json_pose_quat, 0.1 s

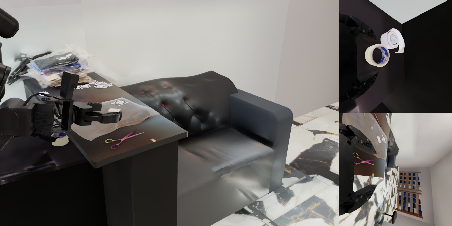R 373 -319 494, 92 30 -26, 31 -95 1, 103. L 274 478 43, 82 -1 -57, -1 -100 1, 103. Camera 52 -1306 944, 43 80 -41, 88 -48 0
{"right": {"position": [0.373, -0.319, 0.494], "rotation": [0.094, -0.784, -0.127, -0.601], "gripper": 0.103}, "left": {"position": [0.274, 0.478, 0.043], "rotation": [0.005, 0.886, -0.003, 0.463], "gripper": 0.103}}

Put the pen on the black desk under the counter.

{"left": {"position": [0.273, 0.482, 0.044], "rotation": [0.002, 0.886, -0.003, 0.463]}}
